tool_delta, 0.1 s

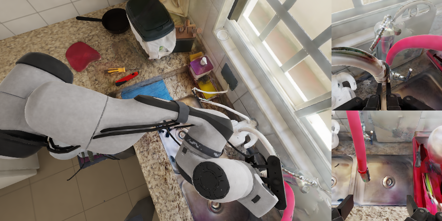R 185 584 -290, 45 87 21, 39 2 -92, 88. L 315 600 -47, 67 75 -4, -7 0 -100, 9. Camera 978, 0 95 30, 100 0 0

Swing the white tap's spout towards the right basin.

L489495491500500500501
